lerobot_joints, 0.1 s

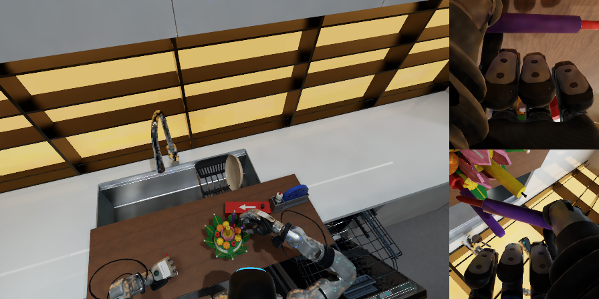R joints -56 -68 24 -39 52 29 11, 236 10 251, -35 85 -39, -83 -48 -30, 10, tips 15 -94 140, 11 -114 138, 12 -90 92, 28 -90 92, 44 -95 87. L joints 64 78 53 -3 70 -69 40, 127 281 46, 8 5 -100, 50 -86 0, 11, tips -5 101 132, -7 122 131, 0 97 84, 14 99 85, 28 102 82. Camera -56 61 1038, 63 1 -78, 1 -100 -1
{"right_j1.pos": -55.5, "right_j2.pos": -67.9, "right_j3.pos": 24.5, "right_j4.pos": -38.6, "right_j5.pos": 52.4, "right_j6.pos": 28.7, "right_j7.pos": 11.3, "right_grip.pos": 11, "right_thumb_x.pos": 15.0, "right_thumb_y.pos": -94.4, "right_thumb_z.pos": 140.4, "right_index_x.pos": 11.3, "right_index_y.pos": -114.4, "right_index_z.pos": 137.8, "right_middle_x.pos": 11.7, "right_middle_y.pos": -90.4, "right_middle_z.pos": 92.2, "right_ring_x.pos": 28.1, "right_ring_y.pos": -90.2, "right_ring_z.pos": 92.3, "right_little_x.pos": 43.8, "right_little_y.pos": -94.5, "right_little_z.pos": 87.3, "left_j1.pos": 63.7, "left_j2.pos": 77.6, "left_j3.pos": 53.3, "left_j4.pos": -2.6, "left_j5.pos": 69.8, "left_j6.pos": -68.6, "left_j7.pos": 39.7, "left_grip.pos": 12, "left_thumb_x.pos": -5.4, "left_thumb_y.pos": 100.7, "left_thumb_z.pos": 131.9, "left_index_x.pos": -7.3, "left_index_y.pos": 122.5, "left_index_z.pos": 131.2, "left_middle_x.pos": 0.2, "left_middle_y.pos": 97.0, "left_middle_z.pos": 84.1, "left_ring_x.pos": 13.6, "left_ring_y.pos": 98.6, "left_ring_z.pos": 84.7, "left_little_x.pos": 28.4, "left_little_y.pos": 101.7, "left_little_z.pos": 81.8}

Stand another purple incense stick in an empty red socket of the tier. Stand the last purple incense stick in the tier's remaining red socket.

{"right_j1.pos": -58.5, "right_j2.pos": -64.1, "right_j3.pos": 24.6, "right_j4.pos": -39.1, "right_j5.pos": 66.6, "right_j6.pos": 38.3, "right_j7.pos": 3.7, "right_grip.pos": 0, "right_thumb_x.pos": 15.0, "right_thumb_y.pos": -94.3, "right_thumb_z.pos": 140.4, "right_index_x.pos": 11.3, "right_index_y.pos": -114.4, "right_index_z.pos": 137.8, "right_middle_x.pos": 11.7, "right_middle_y.pos": -90.4, "right_middle_z.pos": 92.2, "right_ring_x.pos": 28.1, "right_ring_y.pos": -90.2, "right_ring_z.pos": 92.3, "right_little_x.pos": 43.8, "right_little_y.pos": -94.5, "right_little_z.pos": 87.3, "left_j1.pos": 63.7, "left_j2.pos": 77.6, "left_j3.pos": 53.3, "left_j4.pos": -2.6, "left_j5.pos": 69.8, "left_j6.pos": -68.6, "left_j7.pos": 39.7, "left_grip.pos": 0, "left_thumb_x.pos": -5.4, "left_thumb_y.pos": 100.6, "left_thumb_z.pos": 132.0, "left_index_x.pos": -7.3, "left_index_y.pos": 122.6, "left_index_z.pos": 131.2, "left_middle_x.pos": 0.2, "left_middle_y.pos": 97.0, "left_middle_z.pos": 84.1, "left_ring_x.pos": 13.6, "left_ring_y.pos": 98.6, "left_ring_z.pos": 84.7, "left_little_x.pos": 28.4, "left_little_y.pos": 101.7, "left_little_z.pos": 81.8}
